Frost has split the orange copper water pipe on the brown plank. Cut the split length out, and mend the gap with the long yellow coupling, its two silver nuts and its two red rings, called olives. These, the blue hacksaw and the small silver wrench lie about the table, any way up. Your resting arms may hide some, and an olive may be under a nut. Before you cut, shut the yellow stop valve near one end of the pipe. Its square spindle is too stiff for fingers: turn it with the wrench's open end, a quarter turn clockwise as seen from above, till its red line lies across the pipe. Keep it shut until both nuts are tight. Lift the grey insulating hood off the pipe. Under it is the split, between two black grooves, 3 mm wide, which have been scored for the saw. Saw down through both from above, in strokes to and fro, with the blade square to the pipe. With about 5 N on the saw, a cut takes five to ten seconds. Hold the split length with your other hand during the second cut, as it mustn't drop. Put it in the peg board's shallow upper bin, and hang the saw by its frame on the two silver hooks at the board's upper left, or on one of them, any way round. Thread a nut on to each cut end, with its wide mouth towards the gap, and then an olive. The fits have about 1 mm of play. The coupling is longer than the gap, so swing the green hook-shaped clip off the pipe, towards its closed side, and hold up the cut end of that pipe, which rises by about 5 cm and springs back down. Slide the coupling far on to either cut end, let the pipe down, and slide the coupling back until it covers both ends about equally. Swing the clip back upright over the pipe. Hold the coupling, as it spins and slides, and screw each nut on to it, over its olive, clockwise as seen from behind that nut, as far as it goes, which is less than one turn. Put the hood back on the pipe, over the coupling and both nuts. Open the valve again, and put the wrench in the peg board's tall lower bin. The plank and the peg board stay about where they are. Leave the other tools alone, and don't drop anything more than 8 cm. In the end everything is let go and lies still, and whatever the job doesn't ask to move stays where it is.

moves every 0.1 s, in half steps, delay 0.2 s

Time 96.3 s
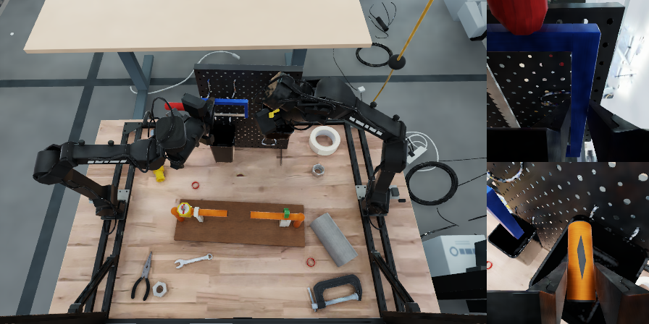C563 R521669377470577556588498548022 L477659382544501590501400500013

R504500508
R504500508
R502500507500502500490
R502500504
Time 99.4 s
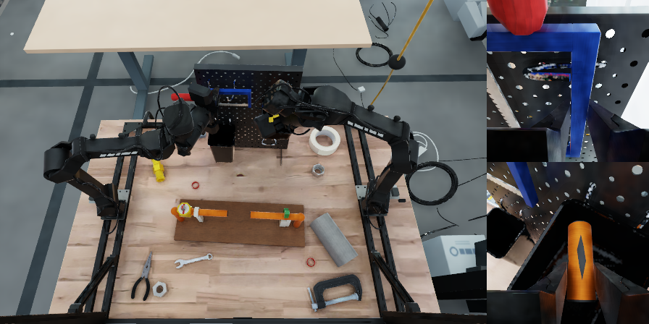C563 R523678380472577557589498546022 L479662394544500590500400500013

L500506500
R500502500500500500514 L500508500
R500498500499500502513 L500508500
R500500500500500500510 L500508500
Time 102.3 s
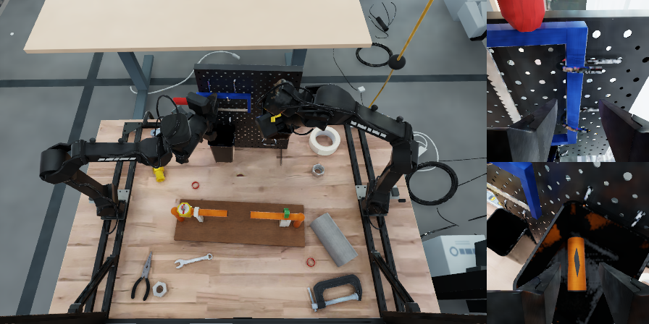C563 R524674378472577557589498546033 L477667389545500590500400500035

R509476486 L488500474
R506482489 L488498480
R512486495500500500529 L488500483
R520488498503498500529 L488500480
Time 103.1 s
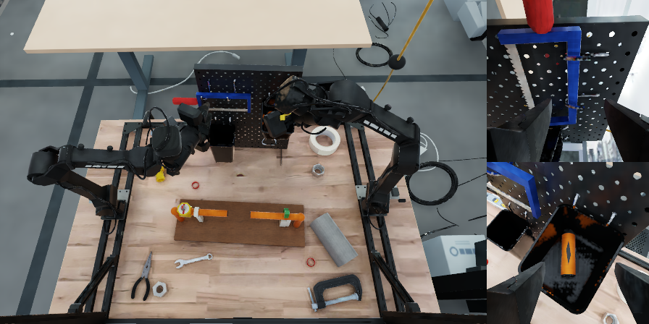C563 R529666374471576558588498547061 L473667380546502589503400501052

R524484496504496501500 L491516477498512519500
R524484496504496501500 L491514477496512517500
R524486496506498499500 L492514478496512517500
R524484496506498499500 L492514475496512517500
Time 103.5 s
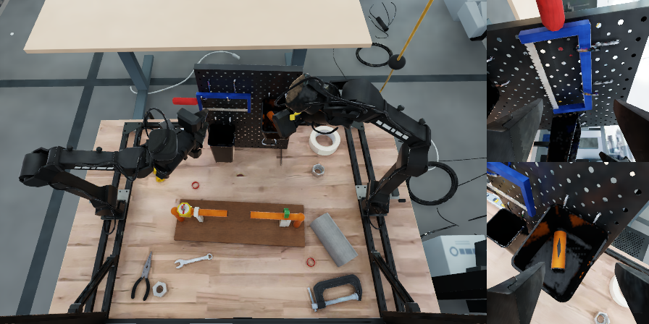C563 R533663373469574560587496549061 L471670375552511585516401503061

R524486496504496498500 L492514475496512517500
R525486498506494499500 L492514475496512517500
R525484498508496499500 L492514475496512517500
R524486496508494499500 L492514475494512516500
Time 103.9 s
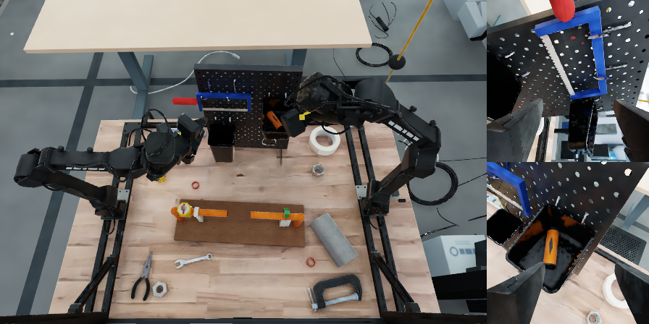C563 R538660373468572561586494551061 L469674370557520579529404504061

R525488498514492499500 L492512475494512516500
R528492497517490498500 L492514475494514516500
R525494498520490498500 L491512477496512517500
R524506496518490497500 L492514475496512517500
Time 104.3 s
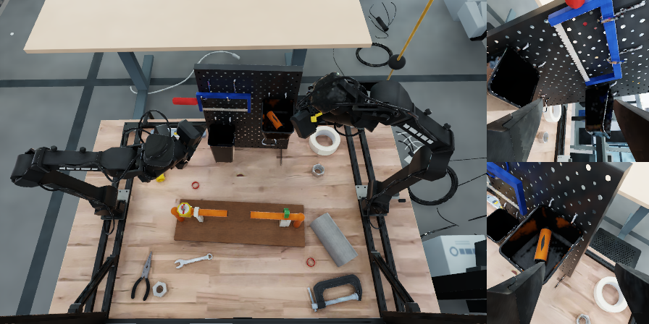C563 R543658372465568565583490555061 L468677365561530573541409504061

R521514497518488497500 L492514475494512516500
R520518498518490497500 L491516477494514516500
R517520498519490495500 L489514475494514516500
R511526499518492494500 L490514474494512516500
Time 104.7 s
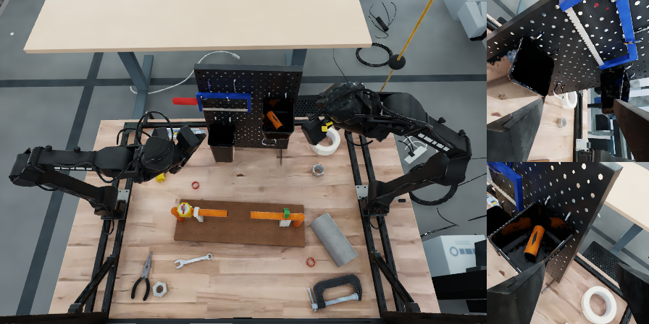C563 R548659371461560570578481560061 L466680360562541567552415503061

R510526500518492494500 L490514474494512516500
R508528499518492494500 L492516475493512515500
R508526499518492494500 L492514475493514515500
R506528499518492494500 L492516475493514518500
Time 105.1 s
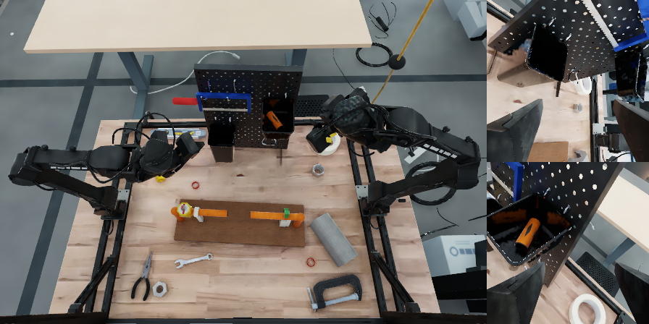C563 R551664371459552575573470561061 L464683355563550559562421502061

R507526501518494491500 L492514475494514516500
R508528499516494490500 L490516474494514516500
R508526499516494490500 L492514475493512515500
R508526499516494490500 L492514475493512515500
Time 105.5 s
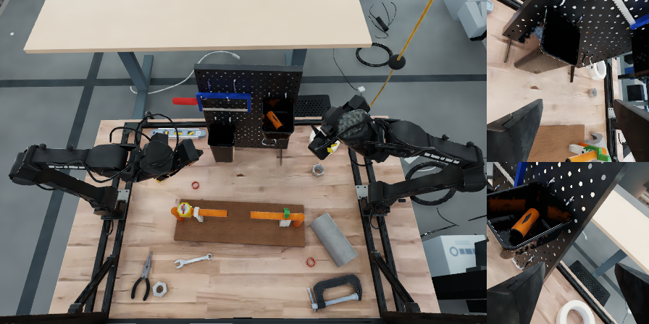C563 R552669371457545578568459561061 L462686350562560551570429499061

R507526501516496490500 L490516474493514515500
R507528501515496489500 L490516474493514515500
R507528498515494489500 L490514474493514515500
R508526499513496487500 L491514477493512515500
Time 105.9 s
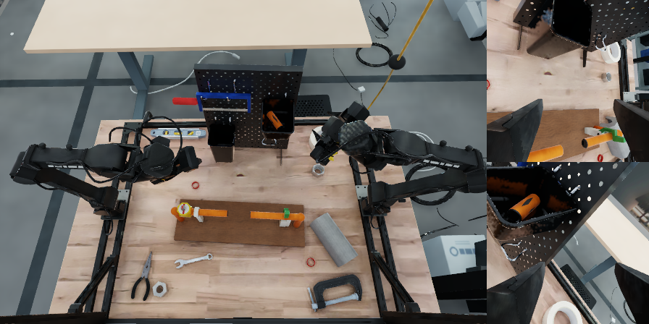C563 R554675371457540581562448559061 L460689345559569542577436496061

R508526499514496486500 L491516477493514515500
R508526499513496485500 L490516474493514515500
R510526500513496485500 L492514472491514514500
R508528499511496483500 L490514474491514514500
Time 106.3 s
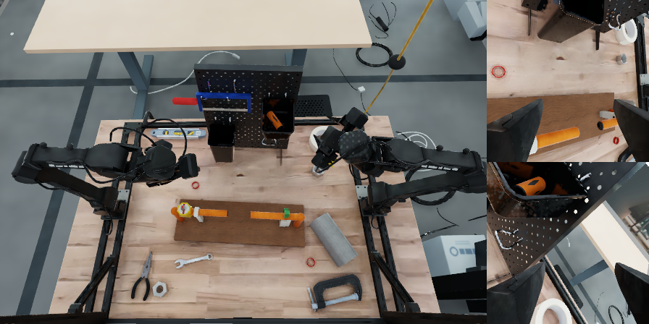C563 R556680371458536583555437555061 L458692340555577533583445492061

R508528499511496483500 L489516475491514514500
R510528500511498483500 L491514477491514514500
R508526499508496484500 L492514475493514512500
R506524499507496482500 L492510478494512511500
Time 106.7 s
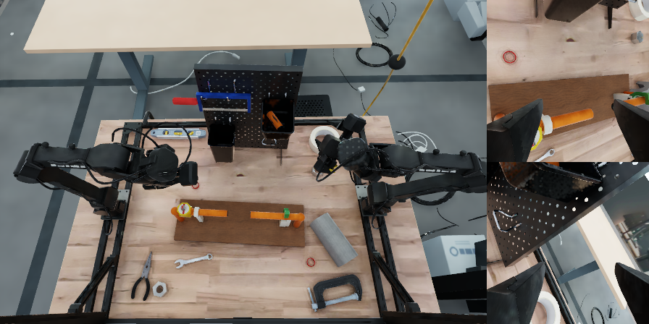C563 R557686370459535584545427552061 L456695335550584523587452487061

R506520499507498485500 L492510478494512511500
R506520499506498487500 L494510482495510509500
R506518499506498487500 L496508483495508509500
R506516499503498487500 L494508485495508509500
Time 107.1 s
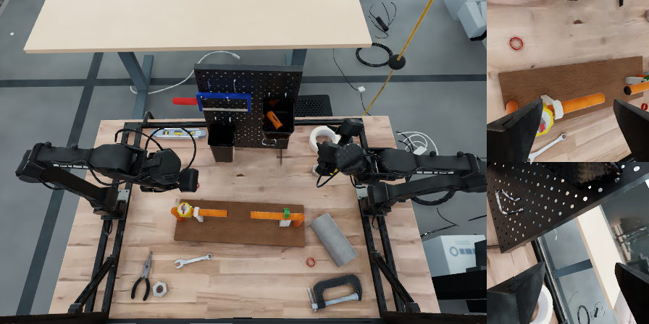C563 R559690370461535585535420549061 L454698331544588515589458482061

R506514499503498487500 L495506488495508506500
R506514499503498490500 L495506488496506505500
R503512500503498490500 L496506489496506505500
R503510500503498490500 L495506491498506506500
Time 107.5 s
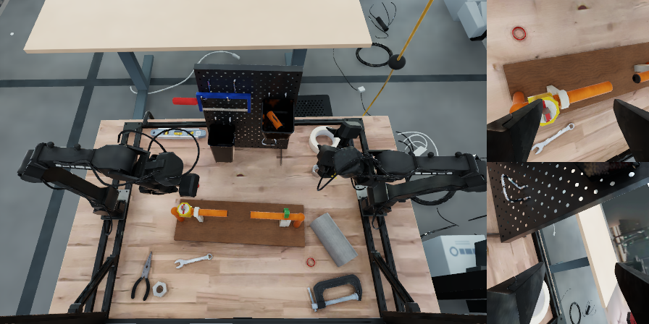C563 R560693370463536585528416547061 L453699328540591510590462478061

R503508500502498494500 L498504493
R503508500501500493500 L498502493497504503500
R503506500501500493500 L498502493
R503508500501498493500 L498504493497504503500
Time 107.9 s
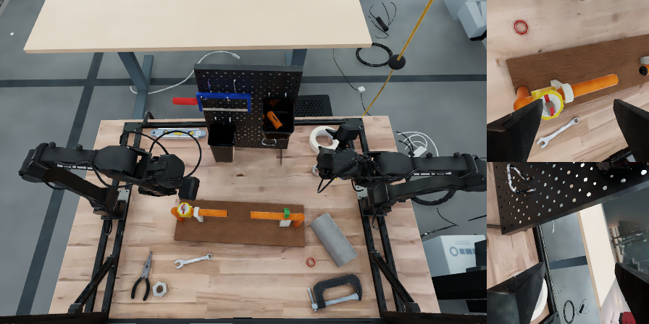C563 R561696370464537586522414546061 L452701326538592507591465476061

R503508500502498491500 L499504492497504503500
R504510501502500491500 L496504492496504505500
R502508501502500494500 L496504492497504503500
R502508501502498494500 L496504492497504503500
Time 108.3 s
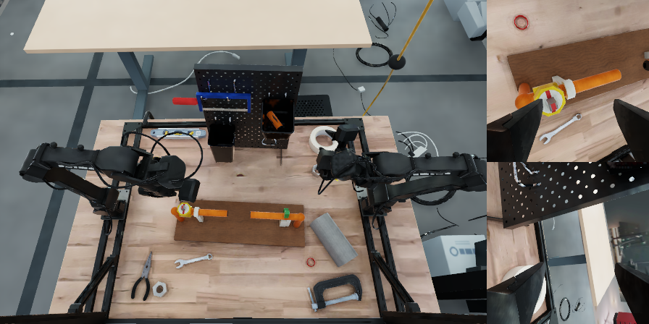C563 R561697370465538586517413546061 L452701325536593505591467474061

R503508500502498491500 L496506492497506503500
R503508500500498490500 L498504493497504503500
R503508500501498493500 L498504493498504506500
R502504501 L498502496
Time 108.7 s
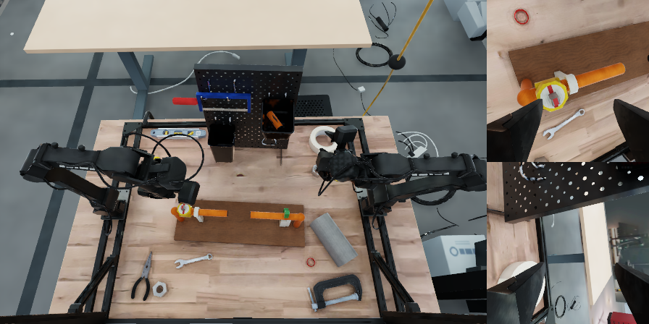C563 R562699370466539586512411545061 L451702323534594502591468472061

hold
hold
hold
hold
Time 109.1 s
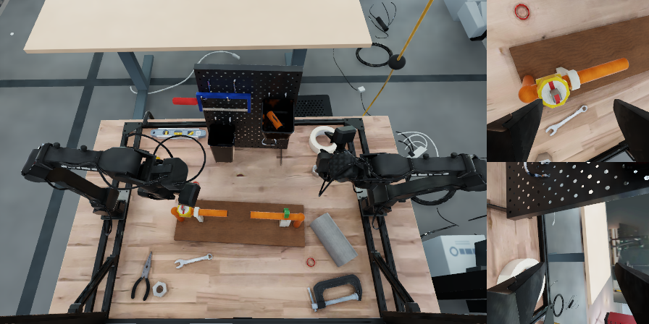C563 R562700370466540585509411545061 L451703322531595500591470471061

R504512498502498488500 L496506489496506505500
R507524498501496477500 L491512480494512508500
R510530498502496473500 L490514474491516511500
R508530499501494470500 L489514475493514512500
R508528499501494470500 L489514475493514512500
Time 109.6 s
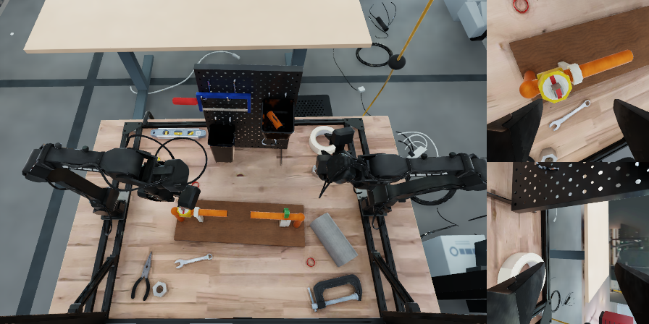C563 R563702370469542585500410545061 L450704320528596496590472467061

R508528499501494470500 L489514473491514511500
R507530498499494470500 L489514473491516511500
R507532498497492469500 L489514475491514511500
R508530499498492467500 L489514475494514511500
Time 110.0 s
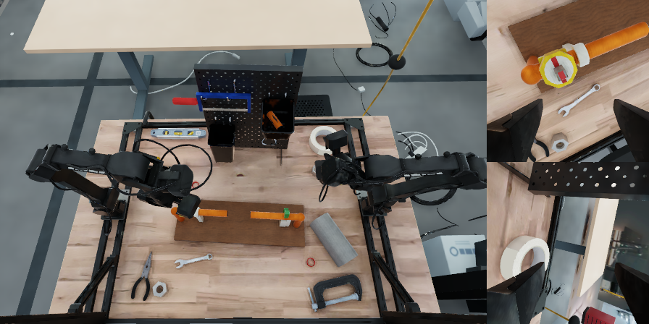C563 R565708370475548584481412544061 L448707315520597488589477460061

R507530498498492467500 L489514475494514511500
R506530499495492468500 L489514475494516511500
R506530499495492468500 L489514475491516511500
R504530498495490468500 L490514474491514511500
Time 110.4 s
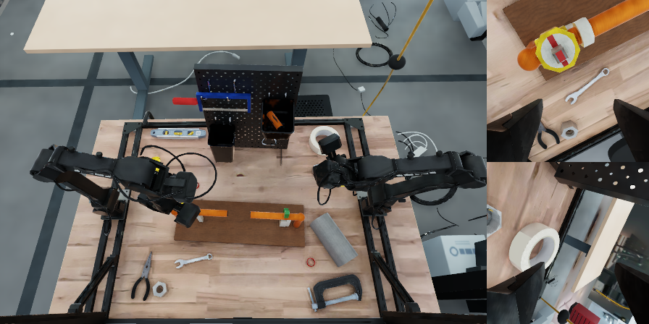C563 R566714369482554582460420544061 L446710310511598482586482452061

R503530500494490466500 L490514474492514509500
R503532500492490465500 L489514475494514508500
R501528498492490465500 L488514474494514511500
R501530498492490465500 L489514475494514511500
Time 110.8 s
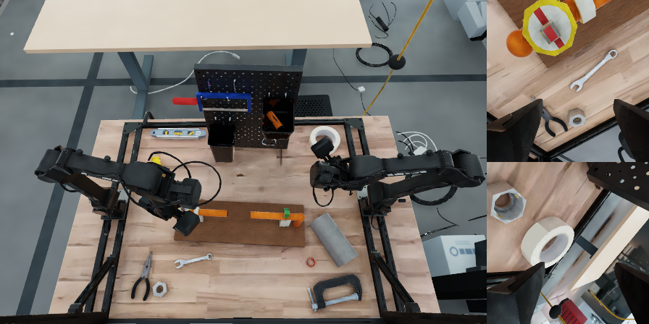C563 R567720369490561578440433544061 L444713305502597476582484445061

R501530498491490464500 L489514475495516509500
R500530500490488465500 L491514477494514508500
R500524500492490472500 L489514475494514508500
R501520498493492476500 L488514474495514509500
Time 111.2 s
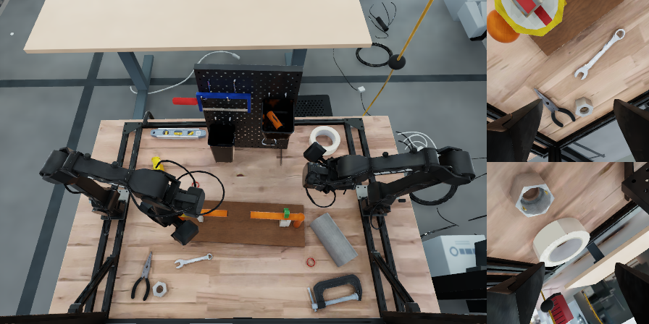C563 R568726369500567574423453543061 L442716300493596472577487438061

R500518500495492478500 L489514475495514509500
R500516500492494481500 L489514475495514509500
R500512500494494485500 L491512477495514509500
R500510500495496488500 L489512475495514509500
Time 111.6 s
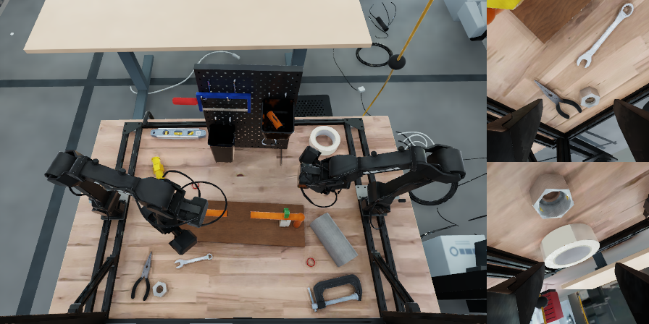C563 R568730369508570571414469540061 L439718295485594469572489431061

R500510500496494486500 L489514475494514508500
R500510500496496486500 L489514475495514506500
R503510500496496486500 L489514475496512507500
R500510500496496489500 L489514475498512509500
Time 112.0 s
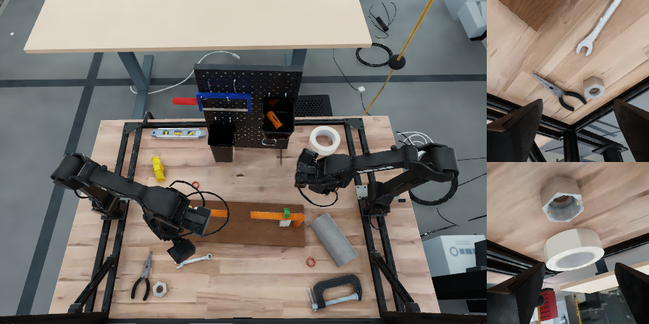C563 R568732369512572568410479538061 L437721290477592468565490425061

R500510500495494488500 L492512475496512507500
R500510500495496488500 L489514475496514507500
R498510499496496489500 L489512475496514507500
R500510500496496489500 L491512477498512506500
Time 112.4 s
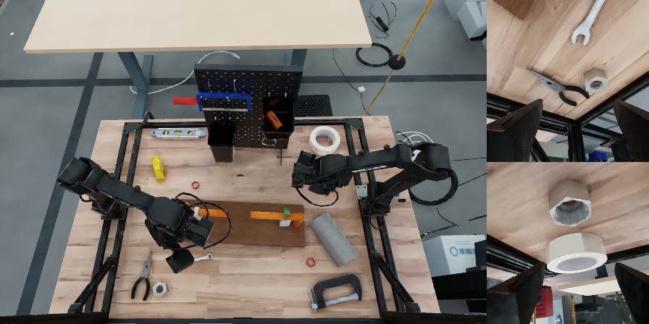C563 R568734369517573566407488536061 L436724285469590468559491420061

R500510500495496488500 L489512475498512506500
R500508500495496488500 L489514475498512506500
R500508500496496489500 L489512475498512506500
R501506498498496493500 L491512477498512506500
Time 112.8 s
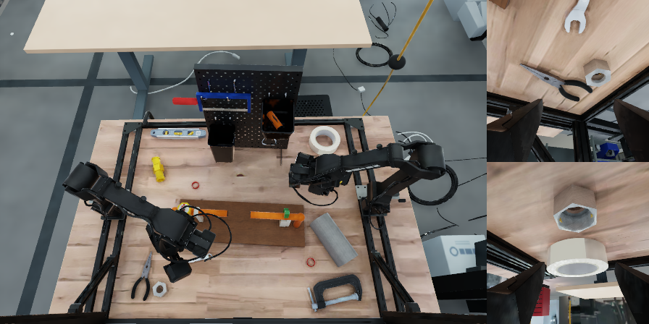C563 R568736369520574564406496534061 L433727280463588469552493415061

L492514475499510504500
L491514477501510506500
L491512477501512506500
L492510478501510506500
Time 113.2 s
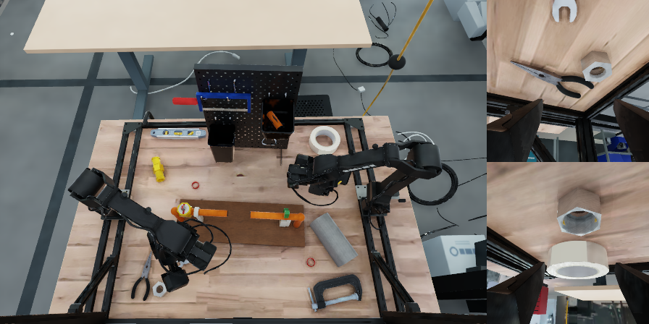C563 R568737369522574564405501532061 L431730276457586472545494411061

L492510478499510504500
L492510481499508504500
L494508485499506504500
L495508488
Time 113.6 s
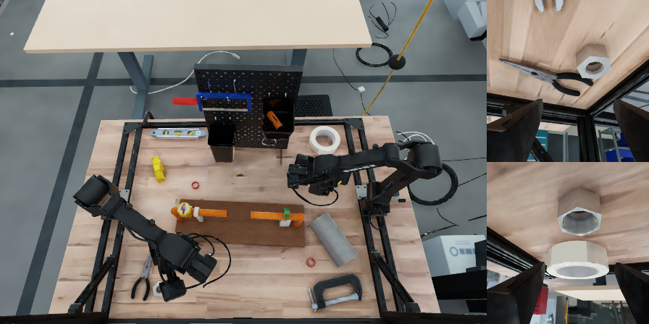C563 R568737369522574564405501532061 L430732271452584475539495408061

L495506488500504503500
L495506488500506503500
L496506489500506503500
L498504490
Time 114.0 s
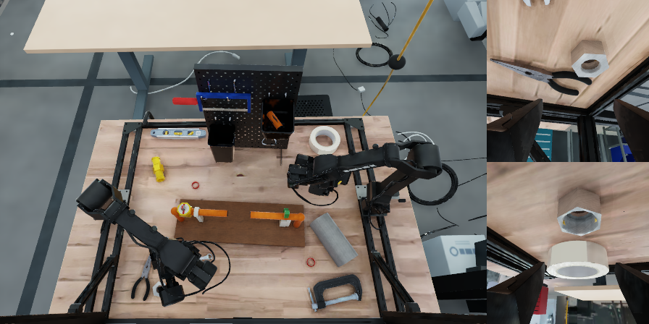C563 R568737369522574564405501532061 L428734269449583477536496407061

L498504490500504503500
L496502489
L498504493
L496502492500502500500
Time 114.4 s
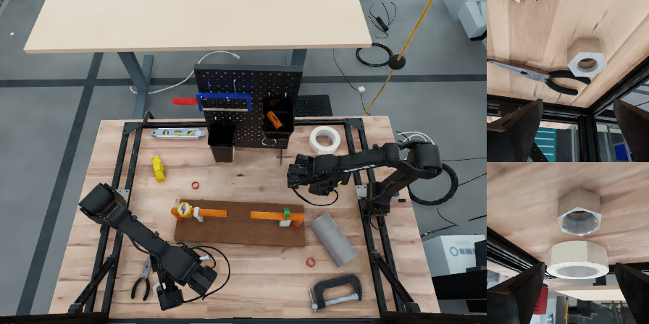C563 R568737369522574564405501532061 L428735267447582479534497406061

L498502493500502503500
L496504492
L498504493502504501500
L498504493
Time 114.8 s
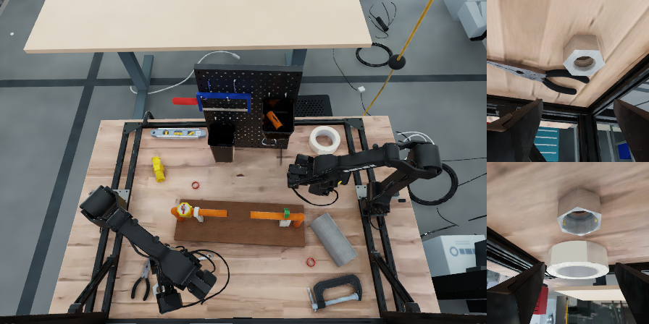C563 R568737369522574564405501532061 L427736265446581480532498405061

L498504493499502502500
L496504492500502503500
L495504493
L496504492502504501500
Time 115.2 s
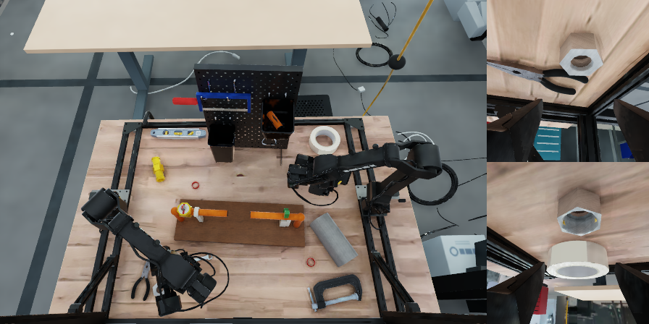C563 R568737369522574564405501532061 L427736264445581481531498405061

L498502496
hold
hold
hold
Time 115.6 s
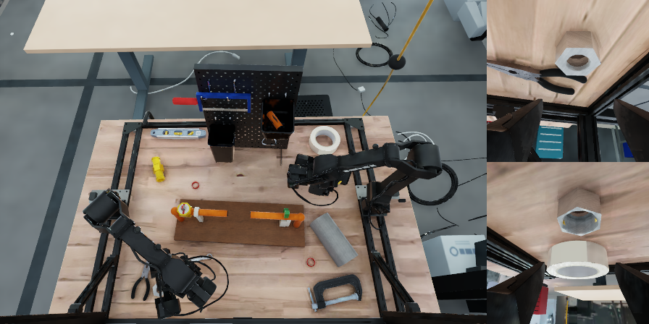C563 R568737369522574564405501532061 L426737263443581482529499404061

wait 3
R499512502499494502500 L500512500
R500524503500488500500 L500522500
R500532503500484500500 L500526500500502500500
R500526503500486500500 L500524500
R499524502500486500500 L500524500
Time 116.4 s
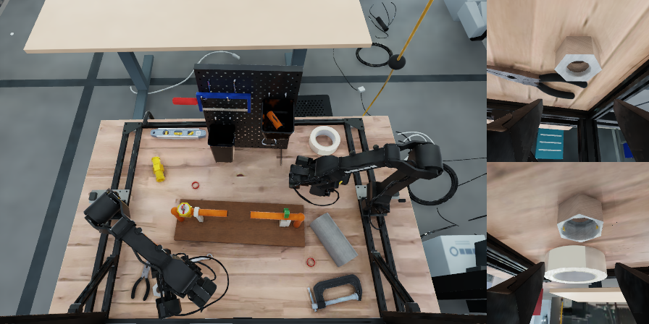C563 R569740369519574564404501527061 L426740263443581482529499404061

R499528502500486500500 L500528500500502500500
R502530501501492498500 L501528498
R500530500 L500530500
R502528501 L500528500
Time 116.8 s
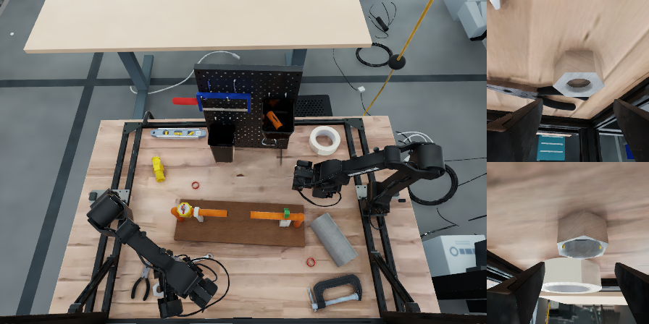C563 R568746369513574566402501518061 L426745263443581483527499404061

R500526500 L500526500
R500524500 L500524500
R500522500 L500522500
R500516500 L502516501
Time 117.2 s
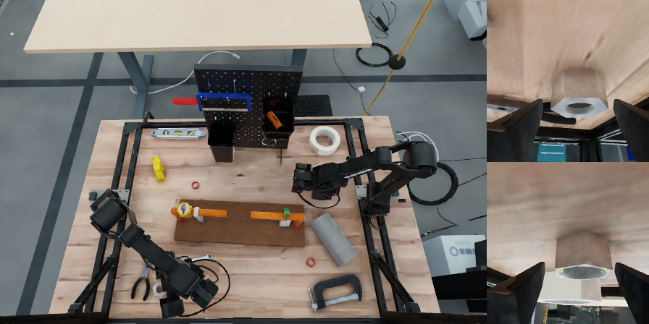C563 R569751369513574566402501518061 L426750263443581483527499404061

R503510500 L499508502
R503504500
hold
hold
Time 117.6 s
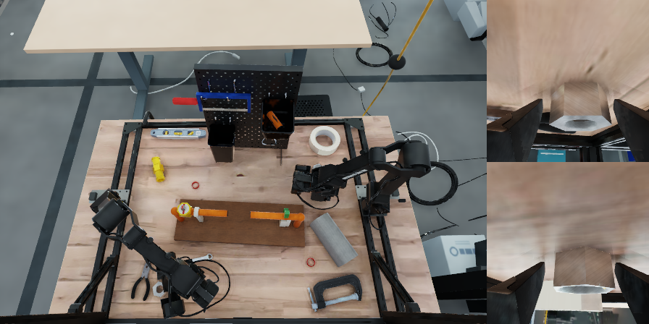C563 R569753369513574566402501518061 L426753263443581483527499404061

R500500500500498500468 L502502501500500500468
R503500500498500499468 L500500500500500500468
R500500500500500500478 L500500500500500500478
R500500500500500500488 L499500502502500501482
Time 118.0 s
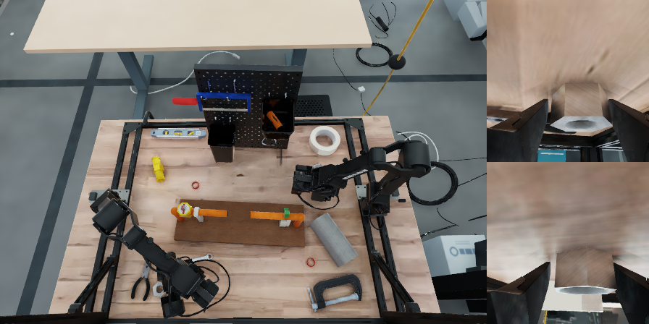C563 R569754370512574566402501518046 L426753263443581483527499404049

R500500500500500500488 L500500500500500500482
R500500500500500500488 L501500498500500500482
R498468499 L500468500
R500436500 L499436502
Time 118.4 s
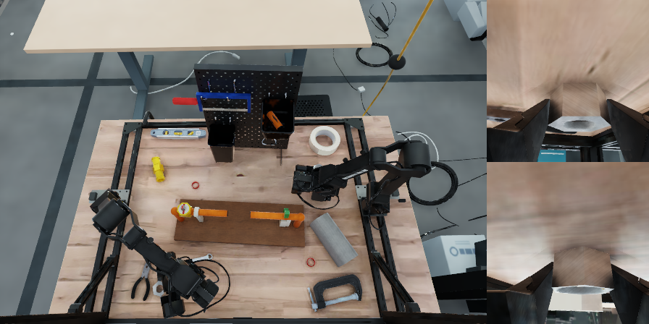C563 R569753370513574566402501517042 L426753263443581483527499404048

R501452498 L498450499
R501484498 L498482499
hold
hold
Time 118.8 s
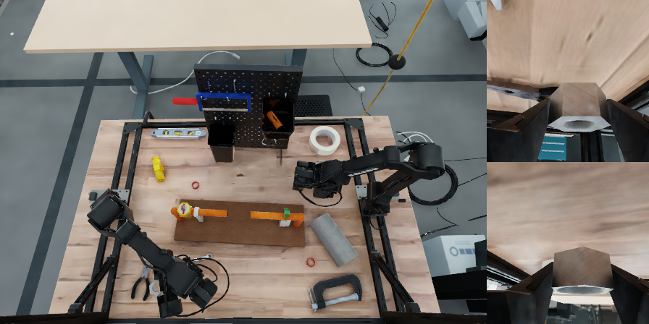C563 R569746369513574566402502518042 L426745263443581484527500404048

hold
hold
R489494494499500507490 L500502500491506498490
R483488489500500516490 L503498497482512493490
R477484487500500518490 L503500497478516492490
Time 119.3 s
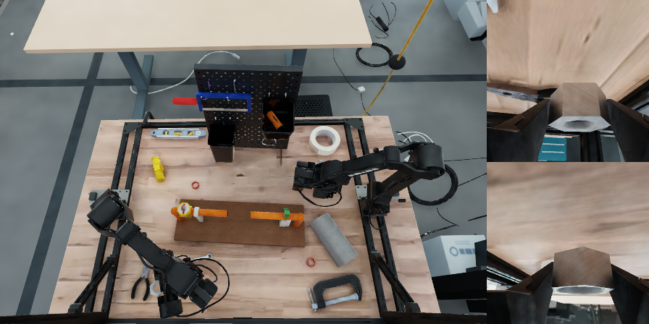C563 R569745369512574566402501517042 L426745263443581483526498403048

R477484487499500517490 L504498495478516489490
R477482487499500517490 L503500497479516491490
R476482485499502517490 L504498498479516491490
R477484487499502517490 L504498498478516489490
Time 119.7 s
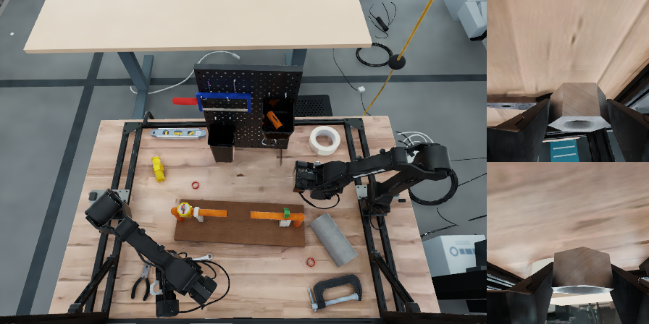C563 R564743367504575566402489518042 L426745262446581478516483403048

R479484485498502519490 L503498497478514489490
R480486486499500517490 L503500497479514491490
R479484485497500516490 L503498497480516489490
R476484485496502517490 L503498497480516489490
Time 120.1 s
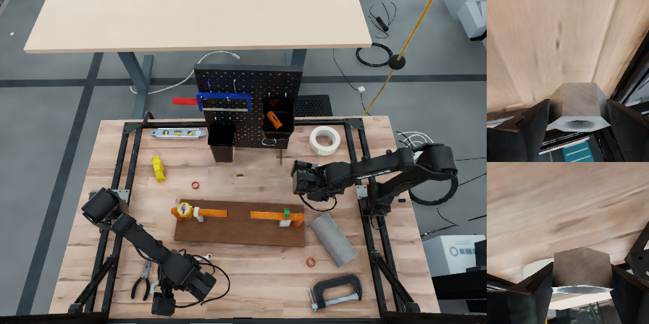C563 R560739364495575566404478519042 L427745262449581471504468405048

R477484487496502517490 L503498497479516488490
R479484485496502517490 L503500497480516489490
R479484485494502516490 L503498497480516489490
R477482484493502518490 L503498497480516489490
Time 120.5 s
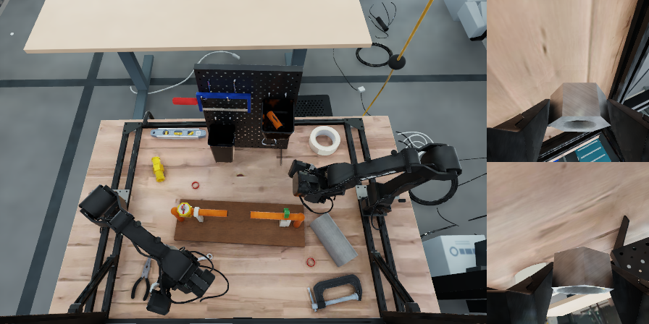C563 R555736362487575565408467520042 L427745261450580466491456411048

R479484485493502518490 L503498497479516488490
R479484485494504516490 L503498497479516488490
R477484487494504516490 L504498495480516486490
R477482487492504516490 L504500498482516488490
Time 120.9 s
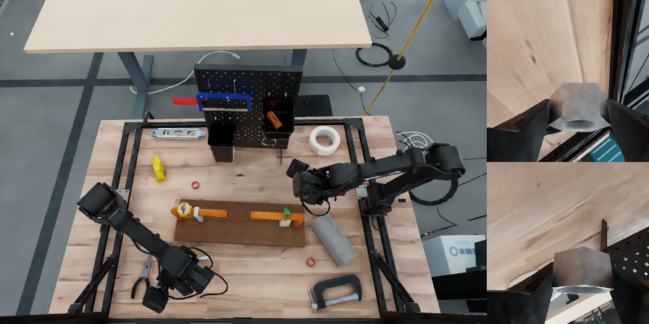C563 R551733359479576562413457524042 L427744261452578460478445419048

R479484485492502516490 L503498497482516488490
R479484485493504515490 L503498497482516488490
R479484485493504515490 L504498498480516486490
R477482487490504515490 L501498498480518486490
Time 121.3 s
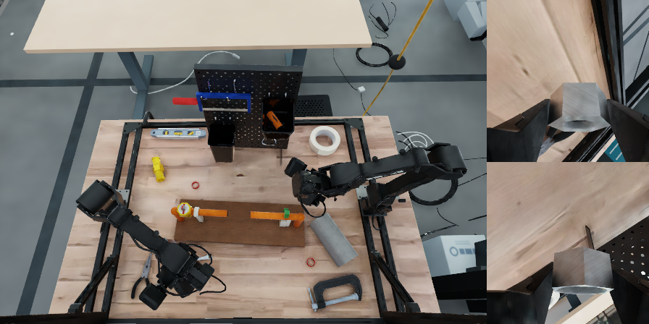C563 R547730356472576559419449528042 L428744260454577455464438430048

R479482485490504515490 L503498497482516488490
R479484485490504515490 L503498497483516486490
R479484485490504515490 L503498497483518486490
R479482485490504515490 L503498497483518486490
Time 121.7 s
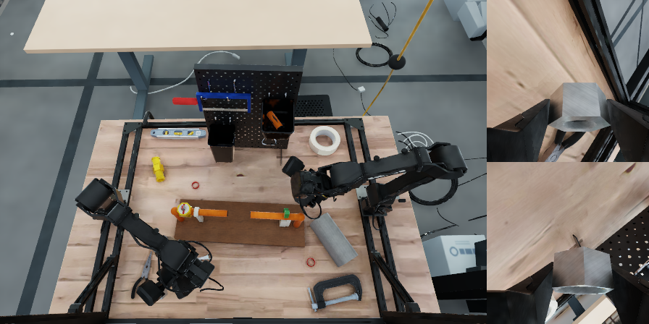C563 R542727353466576555425442534042 L428744260455575451451433443048

R477482487490506515490 L503498497483516486490
R479482485491506514490 L503500497483516486490
R479482485489504514490 L503498497483518486490
R479484485489504514490 L501498498483518486490
